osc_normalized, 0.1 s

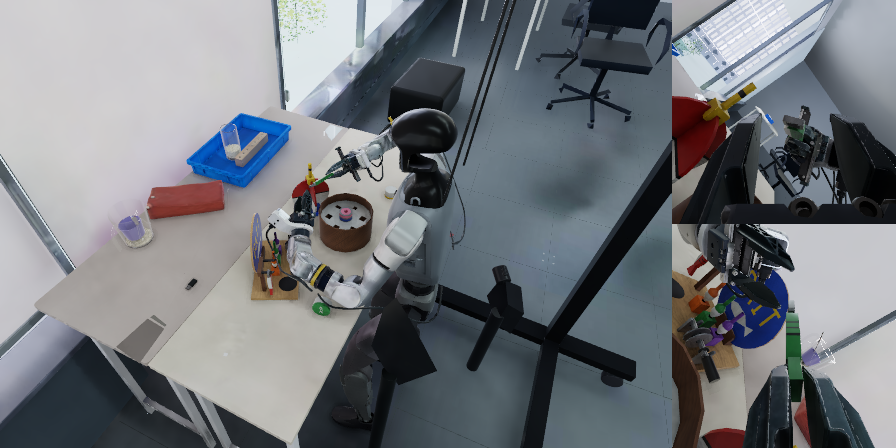R 282 -94 193, 48 88 -7, 56 -24 79, 7. L 314 26 198, 34 -88 33, -58 8 81, 38. Camera -102 813 966, 26 -66 -70, -93 -38 1

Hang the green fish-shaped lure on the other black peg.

[0.009, -0.005, -0.001, 0.090, 0.002, -0.059, 1.00, -0.005, -0.009, 0.007, 0.002, -0.013, -0.005, 0.04]
